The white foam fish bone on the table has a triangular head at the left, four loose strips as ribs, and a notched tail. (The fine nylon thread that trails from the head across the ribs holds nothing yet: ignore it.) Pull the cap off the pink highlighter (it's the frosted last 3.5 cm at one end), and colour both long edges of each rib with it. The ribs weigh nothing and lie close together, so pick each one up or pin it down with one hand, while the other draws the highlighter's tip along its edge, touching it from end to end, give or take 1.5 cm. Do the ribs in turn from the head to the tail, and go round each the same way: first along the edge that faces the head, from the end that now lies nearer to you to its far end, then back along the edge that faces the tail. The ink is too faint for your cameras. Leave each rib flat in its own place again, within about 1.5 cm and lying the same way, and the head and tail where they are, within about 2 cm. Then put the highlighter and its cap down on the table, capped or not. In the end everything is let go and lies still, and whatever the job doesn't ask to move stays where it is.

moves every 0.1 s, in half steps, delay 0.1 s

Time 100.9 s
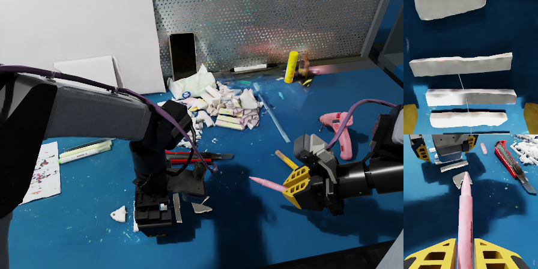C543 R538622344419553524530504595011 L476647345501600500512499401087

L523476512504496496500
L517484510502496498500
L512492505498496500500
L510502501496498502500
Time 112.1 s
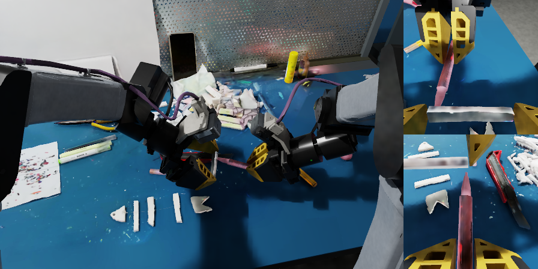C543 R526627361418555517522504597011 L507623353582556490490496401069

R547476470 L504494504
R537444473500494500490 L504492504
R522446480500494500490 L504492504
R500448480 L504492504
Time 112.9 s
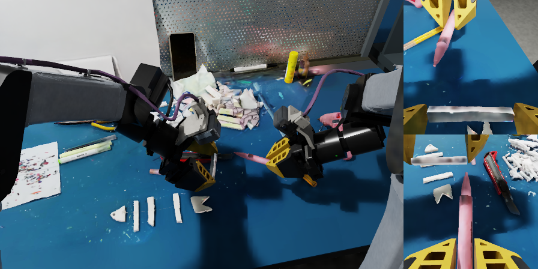C543 R530619359417554514520505598011 L507623353582556489490495401069

R462498501 L504492502
R478518498 L504492502
R484526495 L504494502
R490524495 L504492502
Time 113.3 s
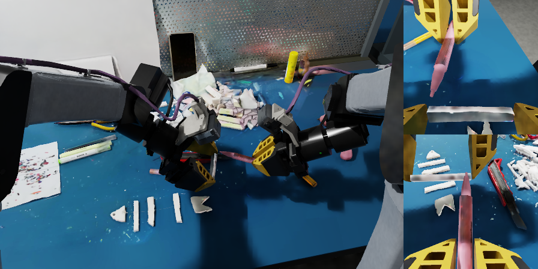C543 R525620359417554514521506598011 L507623353582556489490495401069

R492522497 L502492502
R494516495 L504492502
R495514493 L504492502
R495510484 L506490501
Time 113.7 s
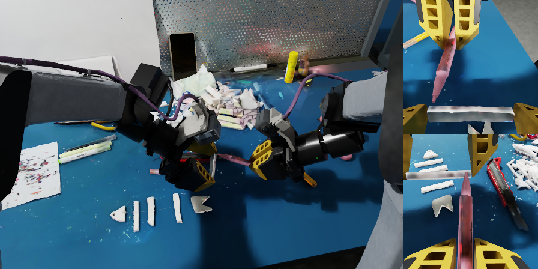C543 R524622359416553516521505598011 L506624353581558490491496400069

R496508476 L506490501
R497508466 L506488501501502494500
R498504460501498494490 L508486503503502494500
R498504458501498492490 L508486503503502492500
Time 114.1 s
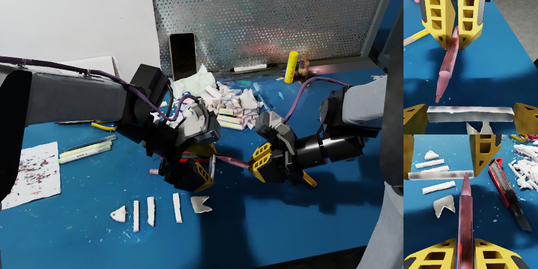C543 R524622357416552516522505597011 L506624353581558490491495401069

R500502458503498492490 L508486503503502492500
R500502456503500492490 L508486503503502492500
R500502458503498492490 L508486503503502492500
R502502460503498492490 L508486503503502492500
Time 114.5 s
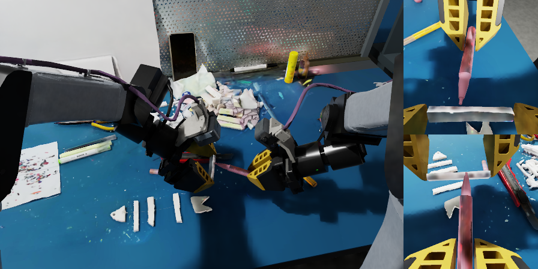C543 R523622353416551515522506597011 L506624353581558490491494401069

R503502462505498492490 L508486503503502492500
R502504456505498492490 L508488503503502494500
R502504454503500492490 L506488505503502494500
R504506454503500490490 L506490505
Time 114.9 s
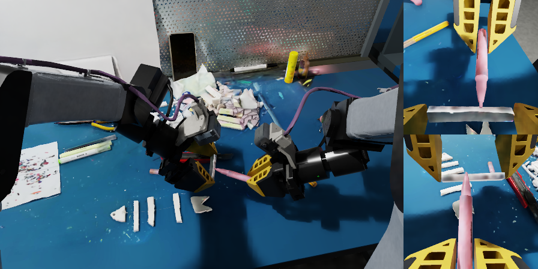C543 R522621348415551515521506598011 L507623353582557489491495401069

R506506456503500490490 L504492504
R507506466503500490490 L504492504
R508506475501498492490 L504494504
R532500481501498492490 L502494504
